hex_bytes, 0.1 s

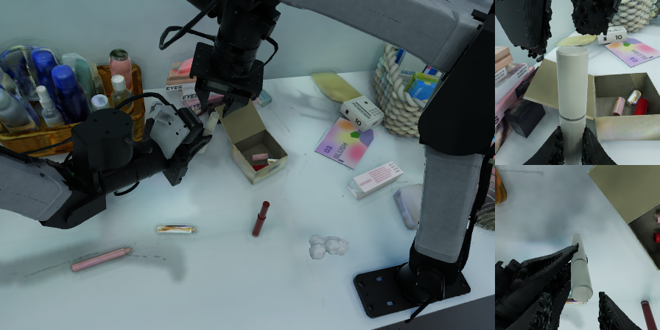R 2 410 399, -18 98 3, 98 18 -6, 33. L -14 482 395, 75 19 64, 62 15 -77, 14. Camera 574, 11 81 57, 99 -13 0

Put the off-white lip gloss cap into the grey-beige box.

7F881583E7F17F8801A46800800800800800800FFF
